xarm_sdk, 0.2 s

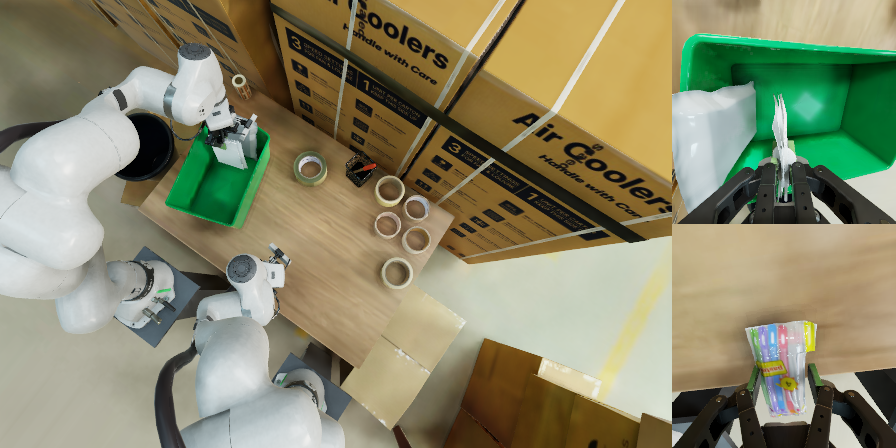R 202 -2 33, -11 2 -99, -11 -99 -1, 57. L 496 328 161, -25 -4 -97, -93 -28 25, 9. Camera 329 -215 1201, 15 10 -98, 57 -82 0
right.set_servo_cartesian([202.4, -1.9, 32.8, -179.7, 6.6, -6.3])
right.set_gripper_position(566)
left.set_servo_cartesian([495.9, 327.5, 160.6, 165.7, 1.6, -73.8])
left.set_gripper_position(90)

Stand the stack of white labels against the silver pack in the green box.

right.set_servo_cartesian([202.5, -4.1, 34.8, -179.7, 6.3, -6.1])
right.set_gripper_position(165)
left.set_servo_cartesian([507.8, 327.3, 171.6, 167.2, 0.0, -74.4])
left.set_gripper_position(3)
